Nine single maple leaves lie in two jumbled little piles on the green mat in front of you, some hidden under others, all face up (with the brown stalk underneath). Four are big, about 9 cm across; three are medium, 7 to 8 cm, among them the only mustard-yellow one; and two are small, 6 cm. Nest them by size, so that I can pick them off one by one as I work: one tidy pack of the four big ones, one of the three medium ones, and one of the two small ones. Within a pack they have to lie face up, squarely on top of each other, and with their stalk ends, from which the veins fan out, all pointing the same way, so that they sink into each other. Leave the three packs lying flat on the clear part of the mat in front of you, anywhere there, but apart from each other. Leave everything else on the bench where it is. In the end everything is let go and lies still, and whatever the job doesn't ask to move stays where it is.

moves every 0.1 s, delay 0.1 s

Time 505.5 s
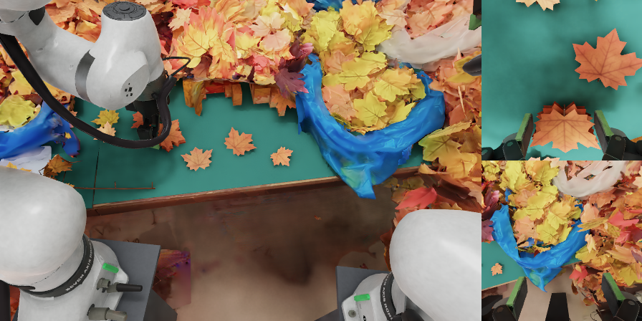C557 R599577357506588548600498490086e568535210 L454671373498600501518500598076e433512315

L501501500500500500506
L500498500
L500495500
L500490500
L500486499
L483485497500504499500
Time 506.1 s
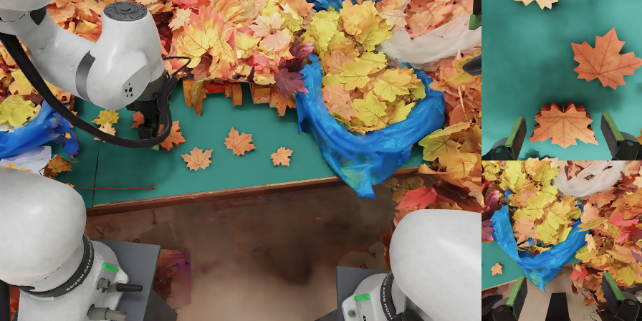C557 R599577357506588548600498490086e568535210 L454671374498600501518499598086e432512315

L466484494499508499500
L457482505498515499478
L454481516498519500478
L474481529498519500460
L495483540497518499463
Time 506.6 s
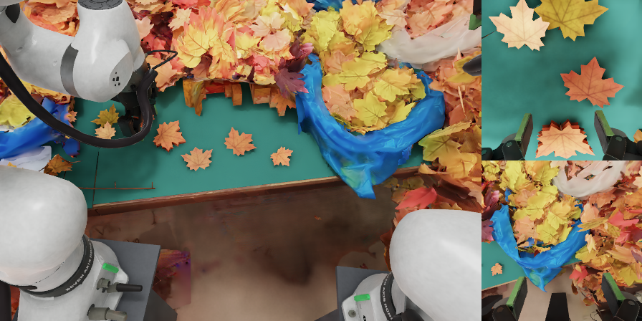C557 R599577357506588548600498490086e568535210 L444668379499600502531498595068e430511313

L505487530497512499472
L507494517497507499481
L505500503496504499491
L504502496496503499500
L503500495496502499500
